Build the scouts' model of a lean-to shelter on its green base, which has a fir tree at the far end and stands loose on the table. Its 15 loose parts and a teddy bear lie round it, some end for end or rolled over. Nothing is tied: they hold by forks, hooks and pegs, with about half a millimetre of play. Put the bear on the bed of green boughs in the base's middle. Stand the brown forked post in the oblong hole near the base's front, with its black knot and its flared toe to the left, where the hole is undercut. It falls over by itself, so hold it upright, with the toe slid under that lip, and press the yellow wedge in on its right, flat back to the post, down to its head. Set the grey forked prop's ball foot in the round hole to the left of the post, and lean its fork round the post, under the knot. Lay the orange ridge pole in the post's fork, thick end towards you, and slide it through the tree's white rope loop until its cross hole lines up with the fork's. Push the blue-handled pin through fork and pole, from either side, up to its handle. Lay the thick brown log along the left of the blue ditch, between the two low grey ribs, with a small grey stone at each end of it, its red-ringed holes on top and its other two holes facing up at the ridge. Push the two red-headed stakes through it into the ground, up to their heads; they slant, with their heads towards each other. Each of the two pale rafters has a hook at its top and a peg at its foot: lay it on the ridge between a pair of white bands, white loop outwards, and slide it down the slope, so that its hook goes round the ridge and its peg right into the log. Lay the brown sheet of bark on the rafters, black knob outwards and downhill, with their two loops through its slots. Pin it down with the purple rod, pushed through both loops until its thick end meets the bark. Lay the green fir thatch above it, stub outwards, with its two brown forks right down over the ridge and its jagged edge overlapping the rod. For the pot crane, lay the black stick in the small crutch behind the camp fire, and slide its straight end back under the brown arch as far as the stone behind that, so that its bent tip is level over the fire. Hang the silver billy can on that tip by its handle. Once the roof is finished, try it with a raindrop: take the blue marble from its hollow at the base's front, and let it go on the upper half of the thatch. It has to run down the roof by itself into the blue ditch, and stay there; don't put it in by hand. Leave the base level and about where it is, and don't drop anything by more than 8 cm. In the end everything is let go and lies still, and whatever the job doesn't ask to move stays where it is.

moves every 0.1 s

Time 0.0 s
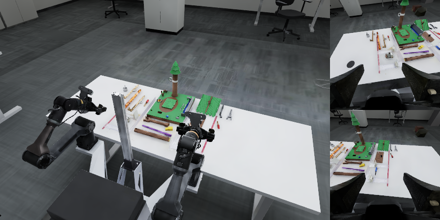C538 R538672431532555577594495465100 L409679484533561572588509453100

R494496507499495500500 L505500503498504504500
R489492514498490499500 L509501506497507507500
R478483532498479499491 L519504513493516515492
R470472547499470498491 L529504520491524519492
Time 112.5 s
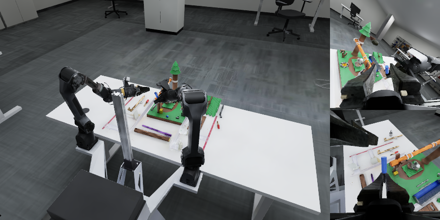C538 R491686510451568555574499567005 L476674515592512539537440429035

R492484512508499501496 L507504487496506498500
R495483506506500501496 L504503492498504500500
R495482505505499501496 L503503494
R495483504505499501496 L503503495
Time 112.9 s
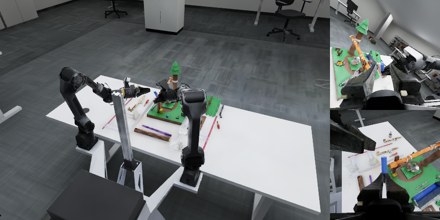C538 R491686512452567556574497567005 L477674513593511536535438430035

R495483504505499502496 L502503496
R497487503504500501496 L502502497
R498489502503500501496 L502502498
R499492501
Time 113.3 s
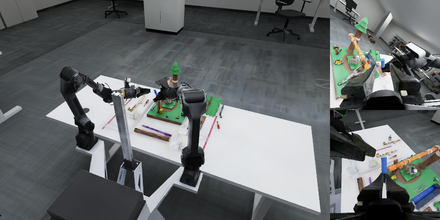C538 R490683513451565558574495567005 L477675513593512534534438430035

R499495500
hold
hold
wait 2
L507500503502499500500
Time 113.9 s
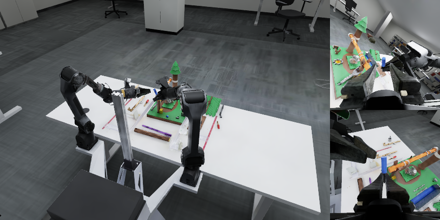C538 R490682513451564559574495567005 L477675512593512534534438430035

L514500505503499501500
L517499508504499501500
L514498511503498501500
L511499510502497501500
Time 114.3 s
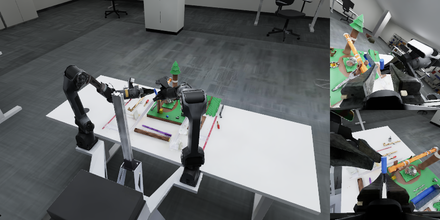C538 R490682513451564559574495567005 L483675513594512533533440427035

L509500509501497501500
L508500508
L508500508
L505500507
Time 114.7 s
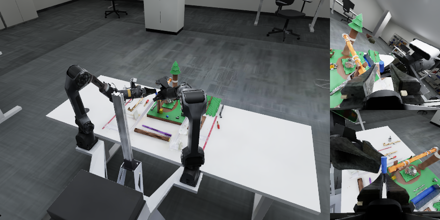C538 R490682513451564559574495567005 L485675514594512533534441427035

L505500507
L505500507
L504499507500498501484
L501499506500498501484
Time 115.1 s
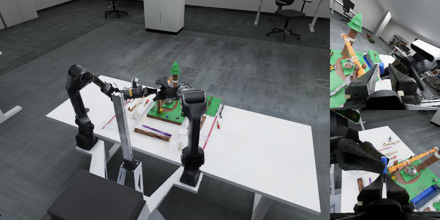C538 R490682513451564559574495567005 L487675514593512533534441427024

L500499505500498500492
L499500505
L500499504
L499499504
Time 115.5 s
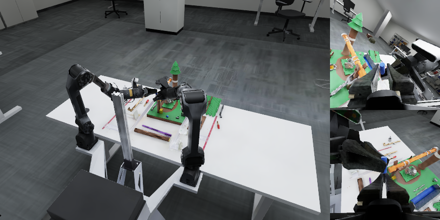C538 R490682513451564559574495567005 L487676515593512534534441427019

L499498504500498500481
L500499503500499500481
L500499501500499500489
L500499501500499500489
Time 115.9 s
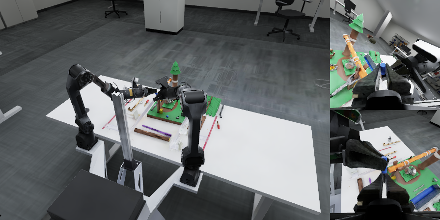C538 R490682513451564559574495567005 L487676515593512535535441427012

L500499501500500500489
hold
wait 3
R500501500500500500518
R500501500500500500518
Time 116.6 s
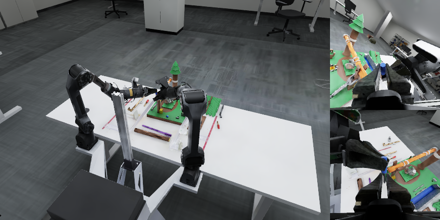C538 R490682513451564559574495567015 L487676516593512535535441427012

R507494493500500500512
R514488486
R526479478500503500505
R536475474499506501505
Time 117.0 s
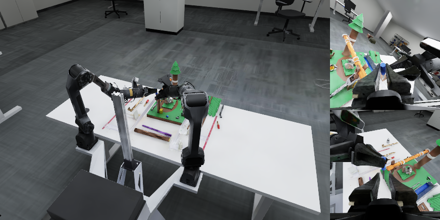C538 R495676510452562562576493565024 L487676515593512535535441427012

R552473473501515503519
R564472472504523504517
R565477472505526505522 L491493499497498499490
R561482473505526504514 L482486497494497498490
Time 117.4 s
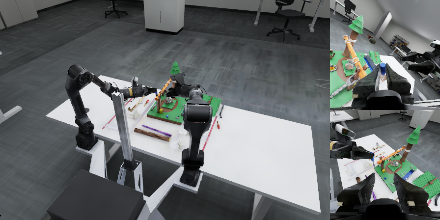C538 R514665500465557575589494546051 L486673515593512535535440428012

R547489478504521503512 L467478495487493495490
R535493483503516503506 L456477493481490493490
R520499490501509502500 L455486500475485490490
R511502496500505501500 L459497507470482488490
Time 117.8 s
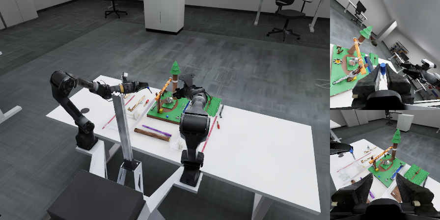C538 R523662495476553582595495531060 L474665514589510544536424446012

R506503499 L469509512471482488490
R505503499 L476514516472483488490
R505503499 L480519518474483488490
R504504499 L482522519474483488490
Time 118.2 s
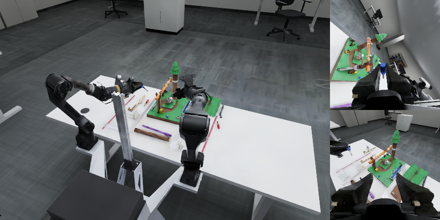C538 R524662495477553582595495530060 L466667519581513557532408477012

R503503500 L486531525472482486490
R502502500 L489540531469480485490
L499551537472482486490
L507554540478484488490
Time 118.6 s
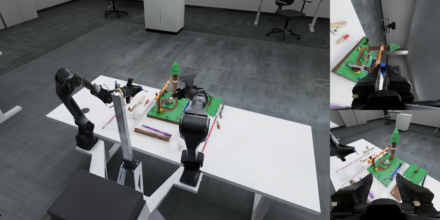C538 R525662495478553582596496529060 L464680529570524567520403513012

L512547535486487490490
L513538529491490492490
L515523515496493495490
L518511504498496497490
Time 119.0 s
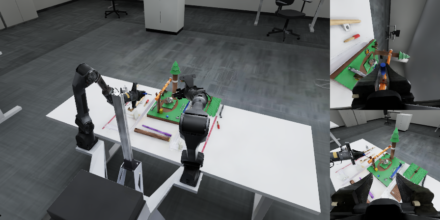C538 R525663495478553582596496529060 L469693537565527571511404526012

L515503498
L511500498
L505501499
L502501500
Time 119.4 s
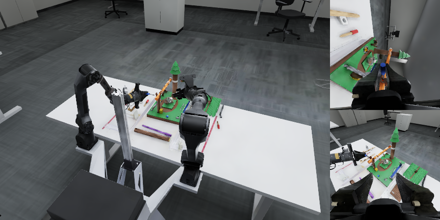C538 R525663495478553582596496529060 L472693537564526572509404527012

L501502501
L501502500
hold
hold
hold
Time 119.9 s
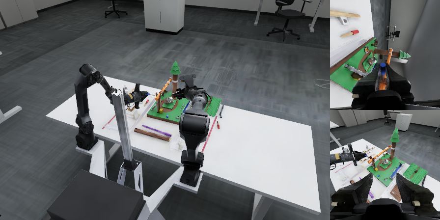C538 R525663495478553582596496529060 L472693536564527572510404527012

hold
hold
hold
L502499500
L503499499
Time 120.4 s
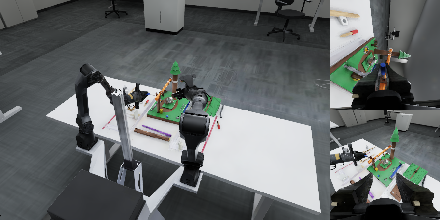C538 R525663495478553582596496529060 L473693537564526572510404526012

L504499499500500501490
L504500498
L505501498
L505503497
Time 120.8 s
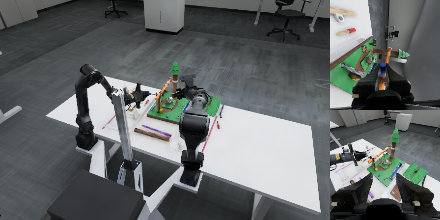C538 R525663495478553582596496529060 L474692536564525573510404525012

L506503497
L505504497
L506504497
L507504496
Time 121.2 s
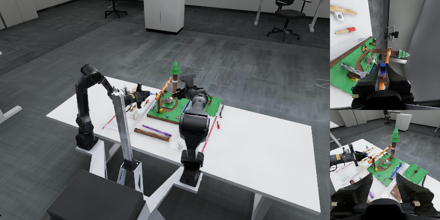C538 R525663495478553582596496529060 L475692536563525574509404525012

L507503496
L506503496
L506503495499503501490
L506503495500503501490
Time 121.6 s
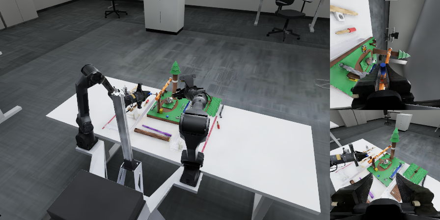C538 R525663495478553582596496529060 L475692536562525574509404526012

L506503495499503501490
L506503495499503501490
L505502495499503501490
L505502495
L504502496
L504502496
L504502496
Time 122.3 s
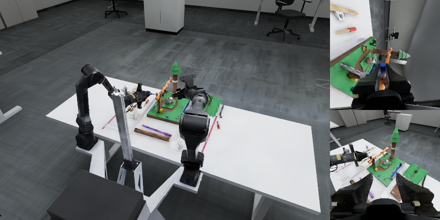C538 R525663495478553582596496529060 L475692536562526574508404526012

L503502497
L503502496
L503502497
L503501497
L503501497
L503502497
L503502497
L503501496
L500500499500500500490
L497499502500499500490
L496499503500498499490
L494499503
L491499504
L491499505
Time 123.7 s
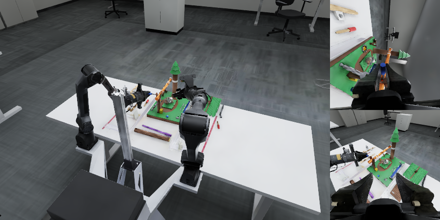C538 R525663495478553582596496529060 L476692536563526574509404526012

L492499504
L492499504
L491499504
L491499504
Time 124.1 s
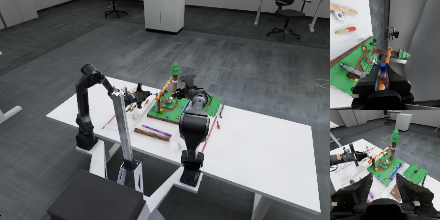C538 R525663495478553582596496529060 L476692537563526573509404526012

L489501503500500500490
L488502502500502501490
L490501501
L491498503
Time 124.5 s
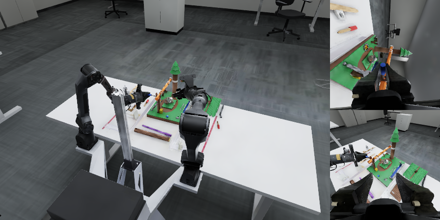C538 R525663495478553582596496529060 L475694535566527570512404526012

L491497505
L491498505500497499490
L491498505500497499490
L491498505500496499490
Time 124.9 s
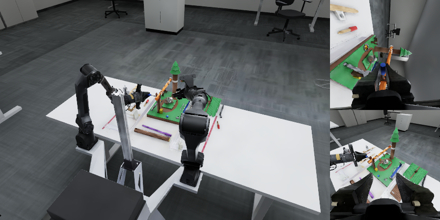C538 R525663495478553582596496529060 L474693535566527570512404526012

L493498504500497499490
L495498503
L496498503
L498499502
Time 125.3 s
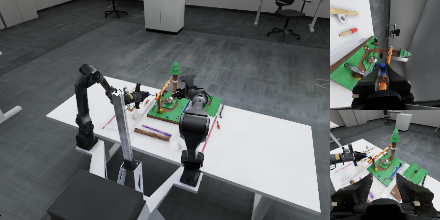C538 R525663495478553582596496529060 L473693536565527571512404526012

hold
hold
hold
hold
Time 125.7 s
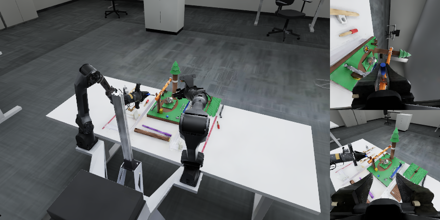C538 R525663495478553582596496529060 L473693536565527571511404526012

hold
hold
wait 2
L503500499
L505500498501499500490
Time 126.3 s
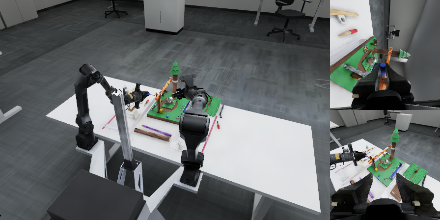C538 R525663495478553582596496529060 L473693536565526572510404526012

L504500499
L504500499
L505501499
L507501498
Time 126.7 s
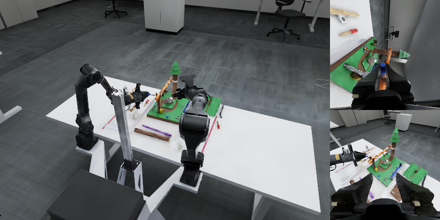C538 R525663495478553582596496529060 L473693536564526573510404526012

L509500498
L510499498
L511498499
L510499498
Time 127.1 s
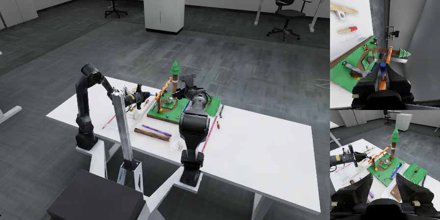C538 R525663495478553582596496529060 L475693535564526573510404525012

L508500499
L506500500
L505499501
L505499500
L504500500
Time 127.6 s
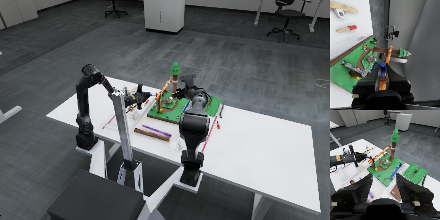C538 R525663495478553582596496529060 L476693535564526573510404525012

L504500500
L503500500
L503500500
hold
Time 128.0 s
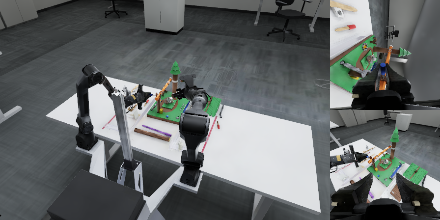C538 R525663495478553582596496529060 L477693535564525572510404525012

hold
hold
hold
L504500499
L508500497
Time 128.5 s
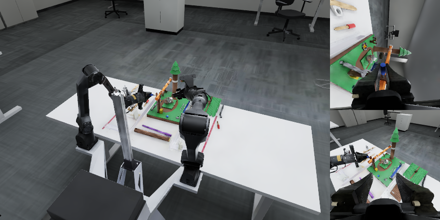C538 R525663495478553582596496529060 L478693534564525572511404525012

L510500496
L509500496
L507500497
L507500498499499500490
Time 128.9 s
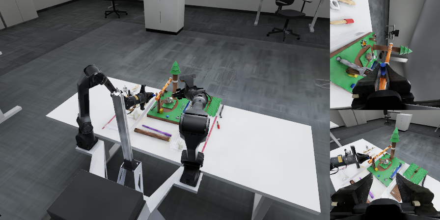C538 R525663495478553582596496529060 L481693533564526572511404525012

L507500498
L507500497
L504500498
hold
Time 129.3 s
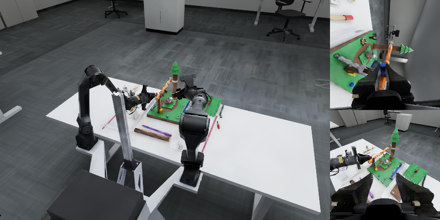C538 R525663495478553582596496529060 L483693532564526572511404525012

hold
hold
L500500500500500500517
L499499501500499500517
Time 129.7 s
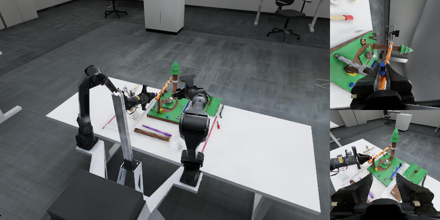C538 R525663495478553582596496529060 L483693532564526572510404525020

L492497493500499500513
L485495485
L478496477497499501500
L473497474495499501500
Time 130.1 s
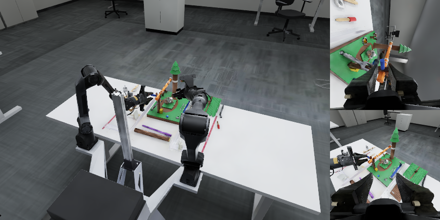C538 R525663495478553582596496529060 L480691528563527573510404527027

L477505477484498502506
L482514480474498504506
L490521473464500505508
L495524464459503505506
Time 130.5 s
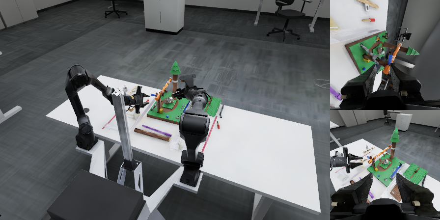C538 R525663495478553582596496529060 L475694520561548562513416552036

L499532456458505507507
L501539451457506510505
L500544445457507512505
L499544442457507513500
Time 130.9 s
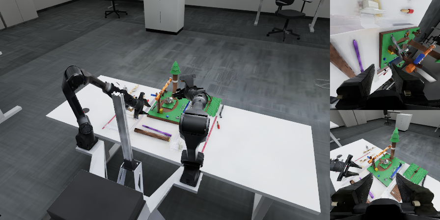C538 R525663495478553582596496529060 L476705504558576529525450583044

L498538441459508513505
L497530441460508511500
L498519450467507509500
L498513457473506507500
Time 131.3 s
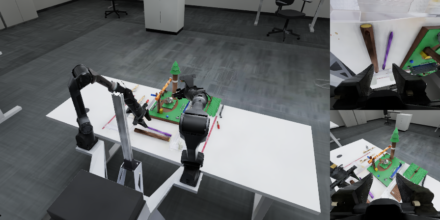C538 R525663495478553582596496529060 L476714487549587491536489592048

L502513471483504504500
L505516482490501502500
L505515490495500501500
L504511493497500501500
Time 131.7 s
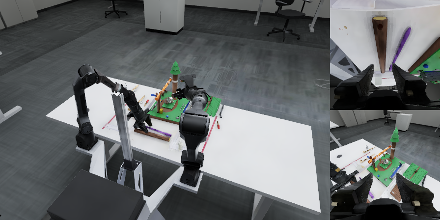C538 R525663495478553582596496529060 L477718482546587480539500592048

L502506497
L500503499
hold
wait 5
L503508498
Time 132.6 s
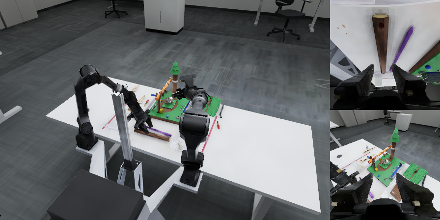C538 R525663495478553582596496529060 L478719481546587480539501592048

L506514497
L508516496
L507514497
L506511498
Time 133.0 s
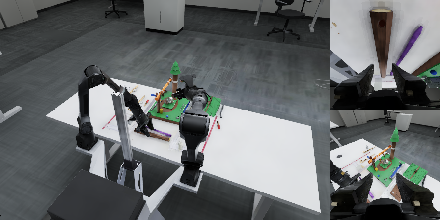C538 R525663495478553582596496529060 L480724480545587480538502593048

L506508498
L506507498
L506507498
L504504499
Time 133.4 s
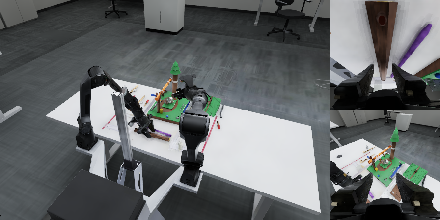C538 R525663495478553582596496529060 L481727480545587480538502593048

L504504499
L504504499
L503503499500501499483
L502501500500501499483
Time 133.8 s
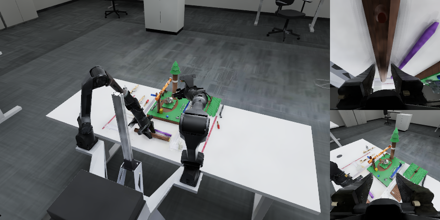C538 R525663495478553582596496529060 L482729480546587480538501593036

L501500500500501500491
hold
hold
hold
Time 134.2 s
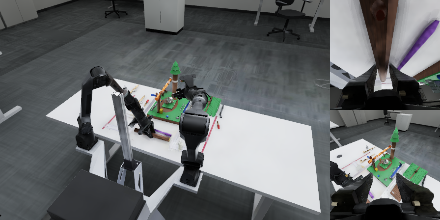C538 R525663495478553582596496529060 L482729480546587480538501593032

L500499500500501500469
L500499500500500500469
L500500499500500500477
L500500499500500500477
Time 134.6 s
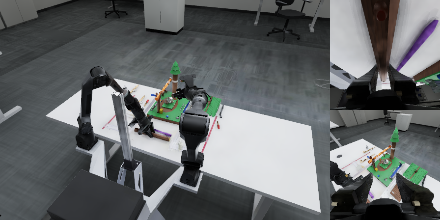C538 R525663495478553582596496529060 L482729480546587480538501592024

L500500499500500500477
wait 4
R498503502498501505500 L499489500
R496506503495502510500 L499477501
R493512507489505522500 L497454505507503494490
R490516509484506531500 L496436508514506489490
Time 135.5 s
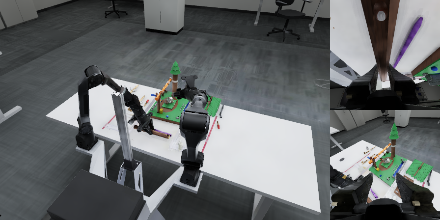C538 R524666496474556579597511524060 L482720480548586483540496592024

R487517511480508537500 L491425511522509483490
R486516511479508539500 L484425511527510481490
R485515510478509540494 L480438517532512484490
R485514510477510539494 L481448524537513487490
